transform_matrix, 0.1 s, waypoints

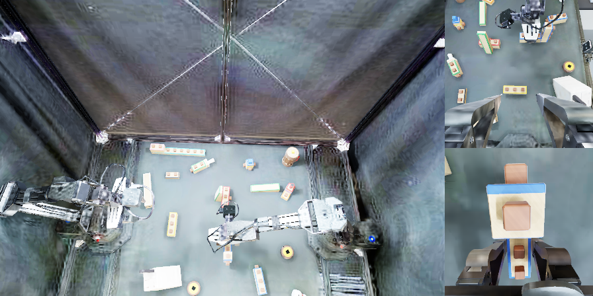R -46 -32 54, 0 -1 -100, 1 100 -1, 31. L 2 257 330, 1 -56 -83, -100 -1 0, 46. Camera -220 6 1246, 44 0 -90, 3 -100 2
right matrix: -1.000 0.008 -0.004 -0.046 0.008 1.000 -0.011 -0.032 0.004 -0.011 -1.000 0.054; gripper: 0.031
left matrix: 0.004 -1.000 0.006 0.002 -0.827 -0.006 -0.563 0.257 0.563 -0.003 -0.827 0.330; gripper: 0.046

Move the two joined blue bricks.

right matrix: -1.000 0.029 -0.006 0.015 0.029 1.000 -0.004 -0.078 0.006 -0.004 -1.000 0.069; gripper: 0.000
left matrix: 0.005 -1.000 0.010 0.001 -0.825 -0.010 -0.565 0.256 0.565 -0.005 -0.825 0.330; gripper: 0.047
